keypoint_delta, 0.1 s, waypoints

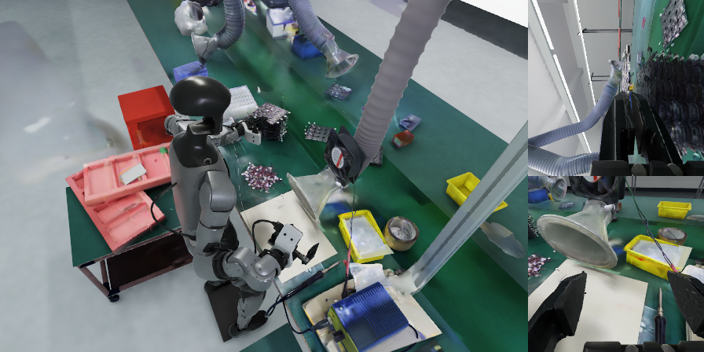R 101 730 439, 64 25 73, 75 3 -66, 80. L 2 762 974, 84 1 54, -1 100 0, 4. Camera 892, 0 74 67, 100 0 0

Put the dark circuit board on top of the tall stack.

R500500500499499501500499501 L500509500500494500500503500
